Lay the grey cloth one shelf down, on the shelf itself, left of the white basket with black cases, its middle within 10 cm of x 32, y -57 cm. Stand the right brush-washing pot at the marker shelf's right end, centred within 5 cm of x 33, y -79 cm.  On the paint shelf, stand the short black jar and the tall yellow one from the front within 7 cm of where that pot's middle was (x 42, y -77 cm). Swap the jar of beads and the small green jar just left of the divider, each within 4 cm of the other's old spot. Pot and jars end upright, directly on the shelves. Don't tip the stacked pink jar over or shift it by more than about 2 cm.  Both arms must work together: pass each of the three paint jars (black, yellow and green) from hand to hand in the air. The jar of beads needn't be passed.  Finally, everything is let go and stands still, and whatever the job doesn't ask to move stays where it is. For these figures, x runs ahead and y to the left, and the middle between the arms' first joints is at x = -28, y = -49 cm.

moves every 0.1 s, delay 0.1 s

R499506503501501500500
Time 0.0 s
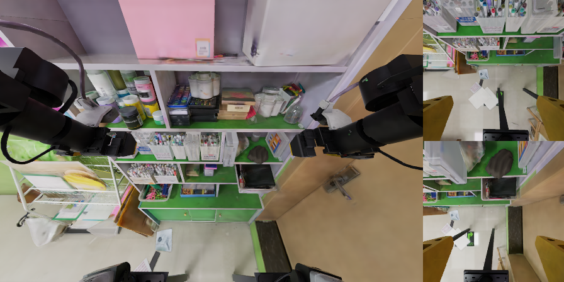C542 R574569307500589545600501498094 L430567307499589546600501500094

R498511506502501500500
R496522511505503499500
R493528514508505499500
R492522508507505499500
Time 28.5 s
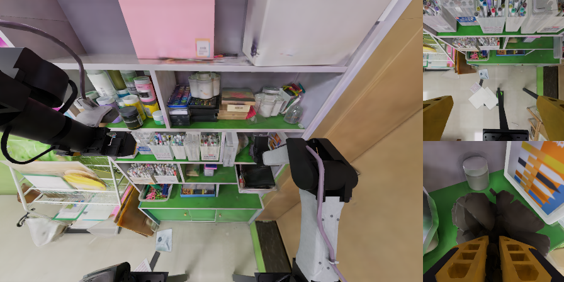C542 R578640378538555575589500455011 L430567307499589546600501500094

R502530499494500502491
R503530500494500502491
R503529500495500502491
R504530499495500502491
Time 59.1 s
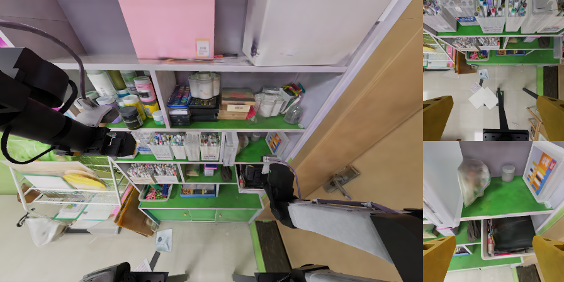C542 R563615333512540591599498488088 L430567307499589546600501500094

R517429515512500500500
R516430514512500500500
R515433515511500499500
R515433517511500499500
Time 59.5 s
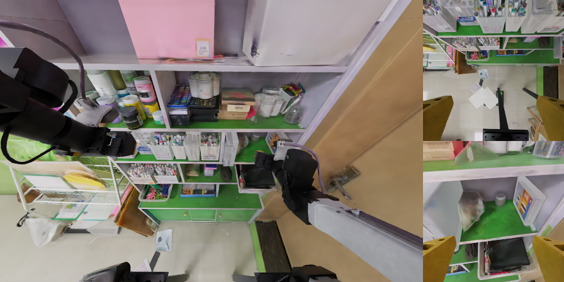C542 R568594337515528595599499485088 L430567307499589546600501500094

R513436527511501499500
R511438534511501499500
R508448546509501499500
R507462554506502499500
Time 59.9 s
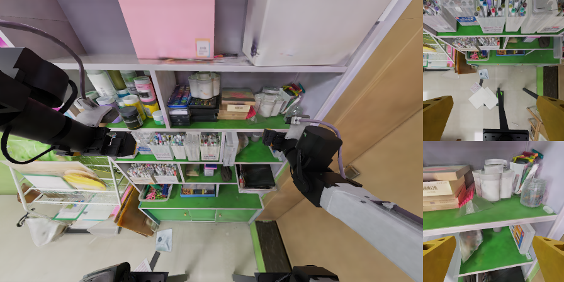C542 R571570346517511598599500483088 L430567307499589546600501500094

R506477554503503499500
R506484549503503499500
R507486542503503499500
R506494529
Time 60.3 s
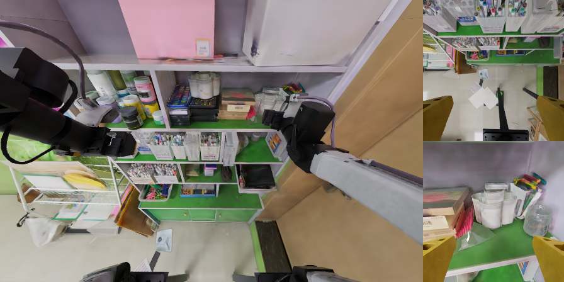C542 R572561361519506598598500481088 L430567307499589546600501500094

R505500526
R506503527500501499500
R506504529
R506508527
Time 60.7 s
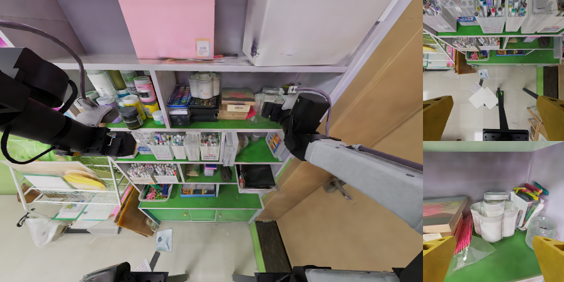C542 R573558367520503598598500480088 L430567307499589546600501500094

R505507523
R505507520
R505509519
R506511519
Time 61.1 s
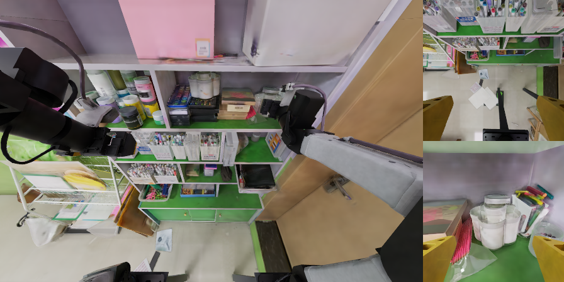C542 R573557371520502598598500480088 L430567307499589546600501500094

R506512519
R507513519
R507513516
R506514513497500500500
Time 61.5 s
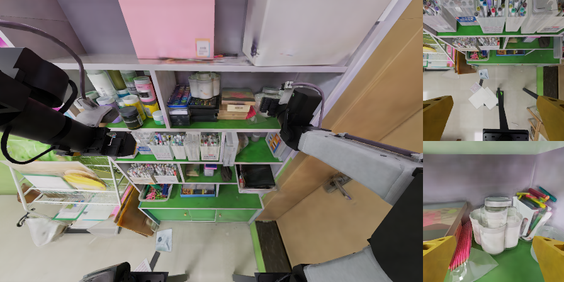C542 R573556373520502598598500480088 L430567307499589546600501500094

R506514511497500500500
R506513511497500500500
R506513511497500500500
R507514511497500500500
R505512509
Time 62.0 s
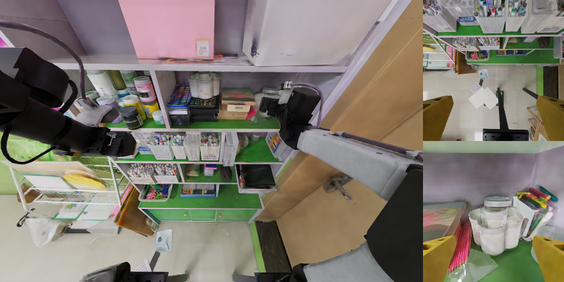C542 R574558375520503598598500480088 L430567307499589546600501500094

R503507505
R500500502
R499498501
hold
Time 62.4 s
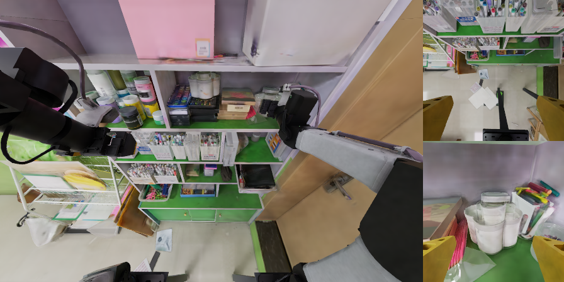C542 R575560376521504598598500479088 L430567307499589546600501500094

hold
hold
hold
R501502504
R502502508
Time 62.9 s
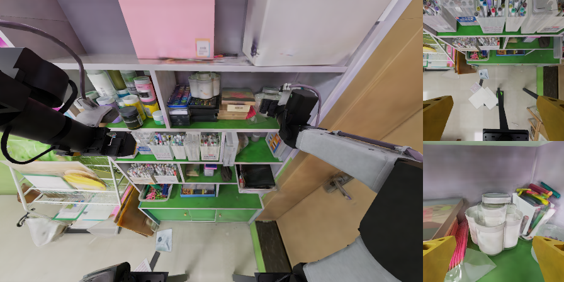C542 R575560377520504598598500480088 L430567307499589546600501500094

R503502516
R504502522501500500500
R504503526
R504503526
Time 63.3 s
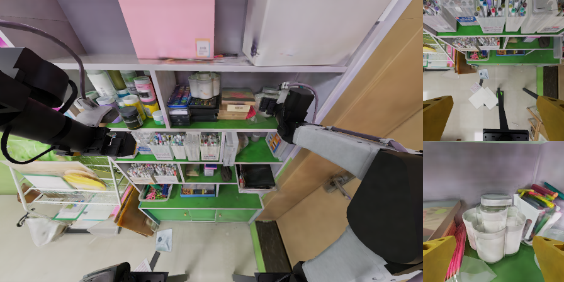C542 R576561383520504598598500480088 L430567307499589546600501500094

R504501525
R505499524
R505500524
R505501524
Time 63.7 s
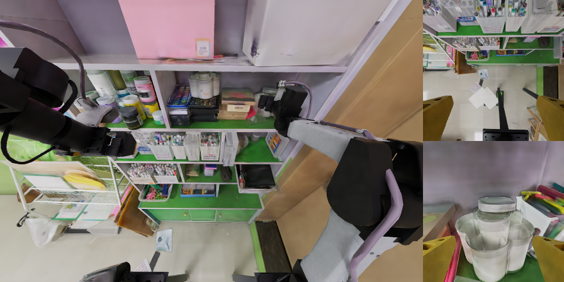C542 R578561392520503598598500480088 L430567307499589546600501500094

R504502523
R503501521
R503500519
R503499517
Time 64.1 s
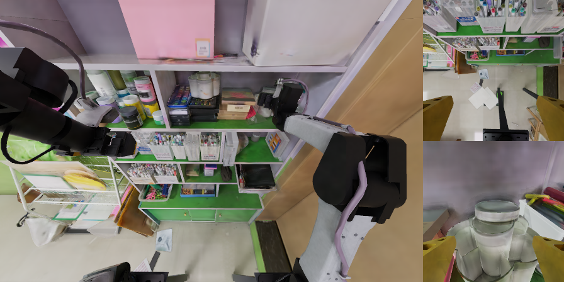C542 R579561400520503598598500480088 L430567307499589546600501500094

R503499516498500500500
R503500515
R502499514497500501500
R502500512496500501500
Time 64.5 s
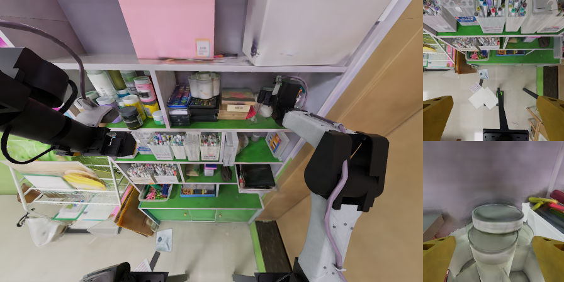C542 R580561405520507598598499480088 L430567307499589546600501500094

R501500508
R501500507499500501500
R501502508498500501500
R502503508497500501500
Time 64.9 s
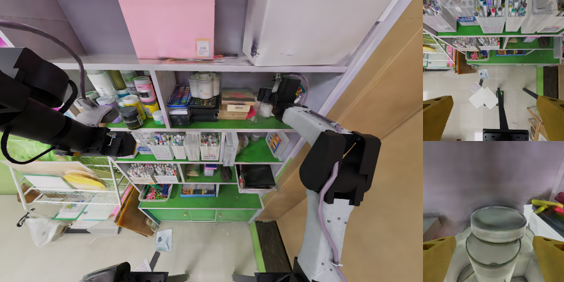C542 R581560407520510597598499480088 L430567307499589546600501500094

R502504509
R502503509499501501500
R501503507
R500503504
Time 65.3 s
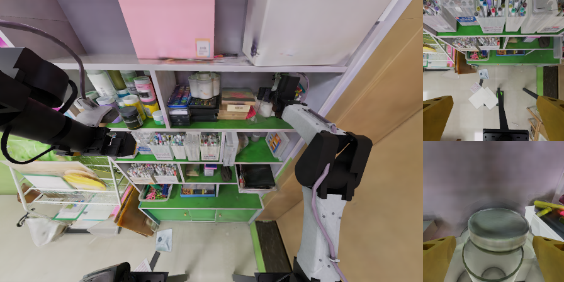C542 R581560410520512597598499480088 L430567307499589546600501500094

R500503502
R500503501
R500503501
R500504501
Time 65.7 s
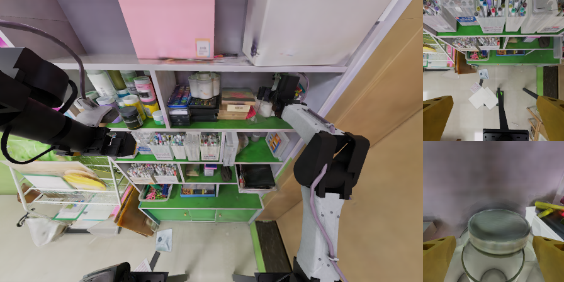C542 R581560410520512597598499480088 L430567307499589546600501500094

R500504501
R500503501
R500502501
hold
hold
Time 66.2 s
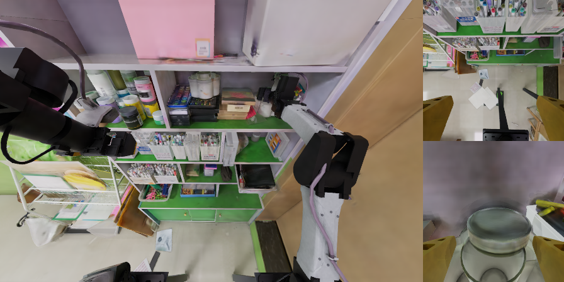C542 R581561411520512597598499480088 L430567307499589546600501500094

hold
R499500500499500501465
R500500500499500501465
R499500500500500501482
R499501500500499500488
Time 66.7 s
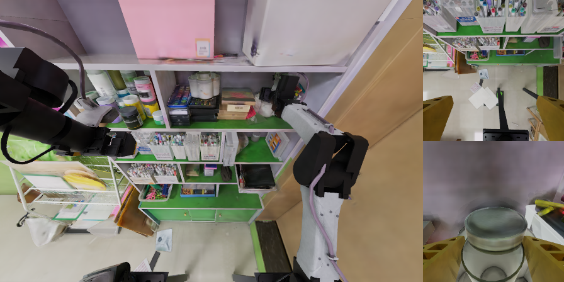C542 R582561410521513597598499479066 L430567307499589546600501500094

R499501500500499500488
R499501500500499500488
R499495499
R500489498
R499485491501500500490
R499481484503500500490
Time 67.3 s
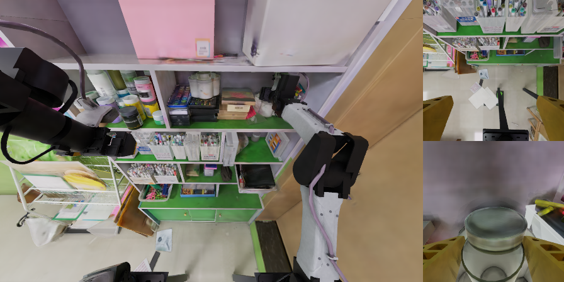C542 R582561410521514597598499479066 L430567307499589546600501500094

R499481472505500499490
R498478461505500499490
R498478453504500499490
R499476451504499499490
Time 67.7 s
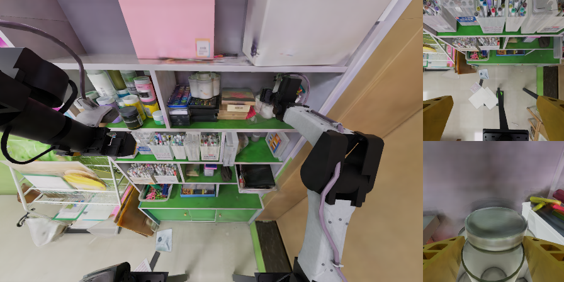C542 R581561403521511597598499479066 L430567307499589546600501500094

R499476448504499499490
R499476446504498499490
R500476450504498499490
R501477449504498499490
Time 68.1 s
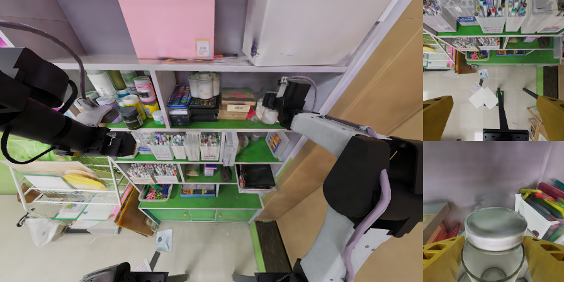C542 R580561389519512597598499481066 L430567307499589546600501500094

R501477448504498499490
R500477444504498499490
R500477456504498499490
R499478456504498499490
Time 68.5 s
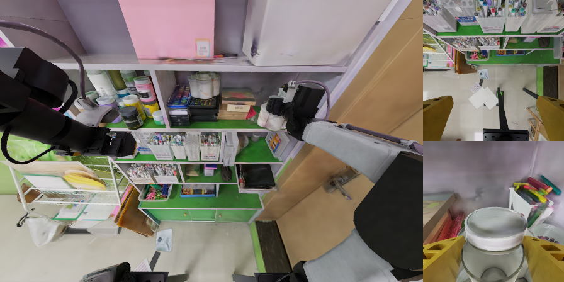C542 R580560376518513598598499482066 L430567307499589546600501500094

R499480453504497499490
R500481446504496499490
R500480456504497499490
R499482456504496499490
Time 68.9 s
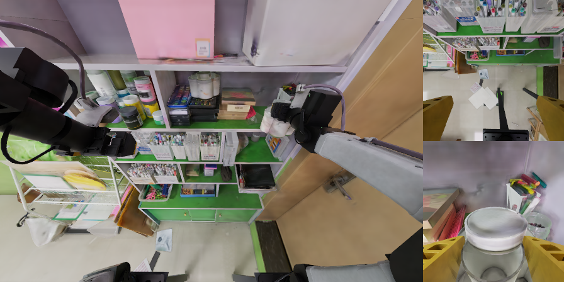C542 R581560364516513598599500483066 L430567307499589546600501500094

R498486453503495499490
R498489447502495499490
R498485458503495499490
R497495462503495498490
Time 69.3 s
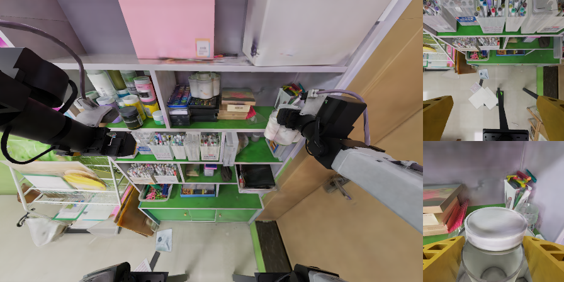C542 R581560352513514598599501486066 L430567307499589546600501500094

R497508463503495498490
R497515462502495498490
R497518472503495498490
R497520481505496497490
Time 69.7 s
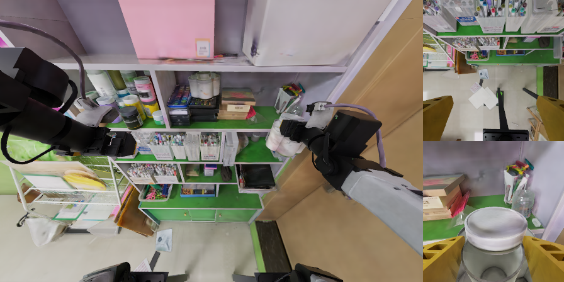C542 R582568343510516598599502489066 L430567307499589546600501500094

R497528486504496497490
R497523489502497497490
R498524491501497497490
R499527494502498497490
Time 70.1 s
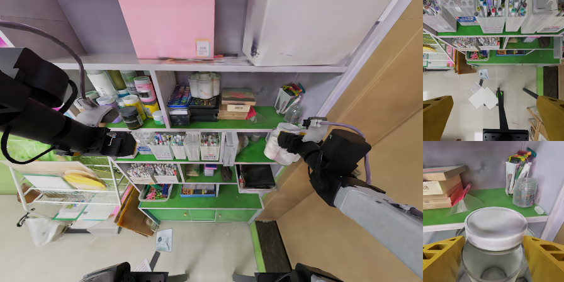C542 R581576341508513599600503492066 L430567307499589546600501500094

R500539495501498497490
R500536495499498498490
R500536494498498498490
R500532494500498497490
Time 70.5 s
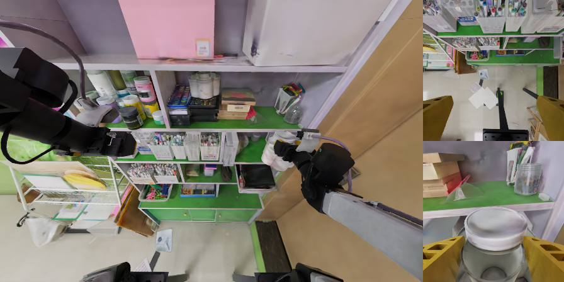C542 R581589340507513599600503492066 L430567307499589546600501500094

R500538495501498497490
R500533494499498497490
R500536494498498498490
R500533495500498497490
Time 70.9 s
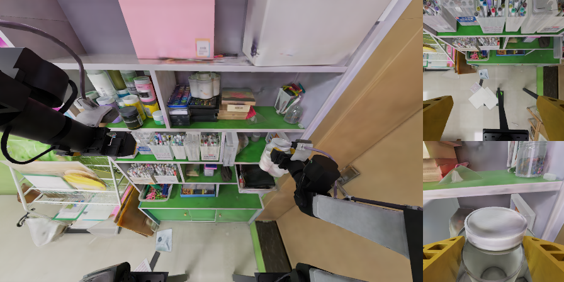C542 R582600340506512599600503493066 L430567307499589546600501500094

R500538496500498497490
R499535495498498497490
R499528499498499497490
R499518504500499497490
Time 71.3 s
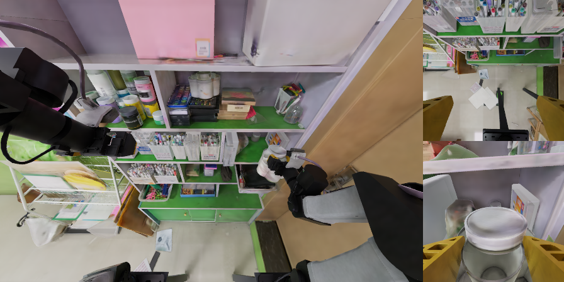C542 R582612341506513599600503494066 L430567307499589546600501500094

R500515506501499497490
R500510507501499496490
R499502509503499496490
R499494508504499495490
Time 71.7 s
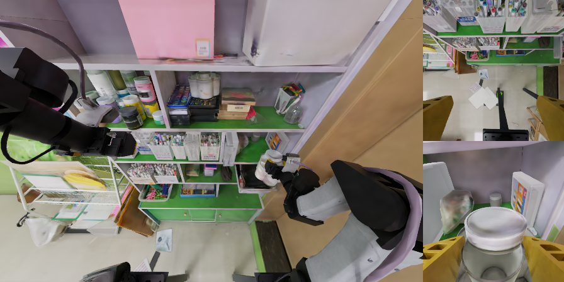C542 R583621342506517598600504494066 L430567307499589546600501500094

R500492508505499495490
R500492509504499495490
R500493510504499496490
R499494510504499496490
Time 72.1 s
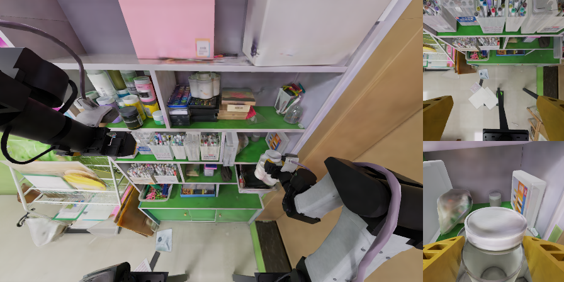C542 R583622344506516599600504494066 L430567307499589546600501500094

R499494509504499496490
R498492507504499496490
R497489505504499496490
R497487505504499496490
